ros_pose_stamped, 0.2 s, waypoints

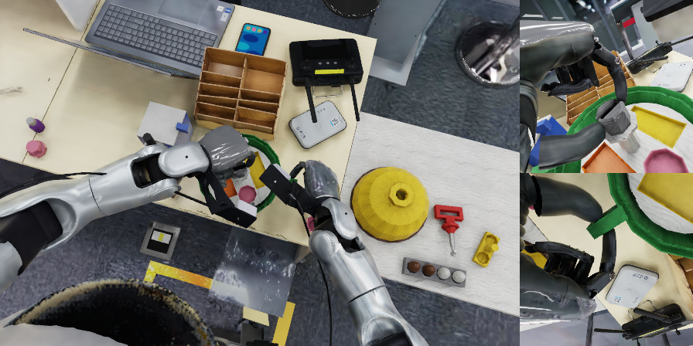R 420 -88 82, -4 50 -86, 99 10 1, 13, tips 62 133 72, 21 148 111, 8 114 53, -11 115 52, -33 111 53. L 402 30 143, 10 -13 -99, -63 75 -17, 32, tips 47 -111 95, 15 -144 116, -6 -101 57, -21 -103 55, -45 -99 55. Camera 157 -85 1002, 28 7 -96, 26 -97 0
right_pose: {position: {x: 0.4199, y: -0.0881, z: 0.0816}, orientation: {x: -0.647, y: -0.717, z: -0.179, w: 0.189}}
right_gripper: {position: 0.0132}
right_thumb: {thumb_x: 0.0624, thumb_y: 0.1327, thumb_z: 0.0715}
right_index: {index_x: 0.0210, index_y: 0.1479, index_z: 0.1106}
right_middle: {middle_x: 0.0081, middle_y: 0.1136, middle_z: 0.0534}
right_ring: {ring_x: -0.0113, ring_y: 0.1147, ring_z: 0.0521}
right_little: {little_x: -0.0335, little_y: 0.1108, little_z: 0.0525}
left_pose: {position: {x: 0.4023, y: 0.0295, z: 0.1428}, orientation: {x: -0.341, y: 0.936, z: -0.079, w: 0.027}}
left_gripper: {position: 0.0317}
left_thumb: {thumb_x: 0.0468, thumb_y: -0.1110, thumb_z: 0.0948}
left_index: {index_x: 0.0146, index_y: -0.1443, index_z: 0.1161}
left_middle: {middle_x: -0.0060, middle_y: -0.1007, middle_z: 0.0574}
left_ring: {ring_x: -0.0211, ring_y: -0.1032, ring_z: 0.0554}
left_little: {little_x: -0.0447, little_y: -0.0993, little_z: 0.0554}

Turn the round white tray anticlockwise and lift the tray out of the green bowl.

right_pose: {position: {x: 0.4202, y: -0.0887, z: 0.0813}, orientation: {x: -0.644, y: -0.720, z: -0.177, w: 0.189}}
right_gripper: {position: 0.0000}
right_thumb: {thumb_x: 0.0624, thumb_y: 0.1326, thumb_z: 0.0716}
right_index: {index_x: 0.0210, index_y: 0.1470, index_z: 0.1102}
left_pose: {position: {x: 0.4040, y: 0.0298, z: 0.1441}, orientation: {x: -0.343, y: 0.935, z: -0.081, w: 0.030}}
left_gripper: {position: 0.0003}
left_thumb: {thumb_x: 0.0473, thumb_y: -0.1110, thumb_z: 0.0949}
left_index: {index_x: 0.0146, index_y: -0.1442, index_z: 0.1161}
